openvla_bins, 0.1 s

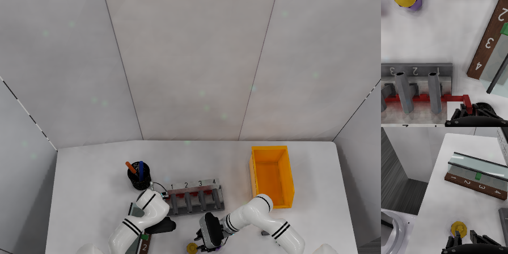R 30 398 1222, -49 53 70, -26 -85 46, 26. L -126 254 1321, -5 12 99, -99 11 -6, 12. Camera 1359, 0 -48 -88

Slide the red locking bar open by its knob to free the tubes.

128 129 128 127 128 128 110 128 128 128 128 128 128 0
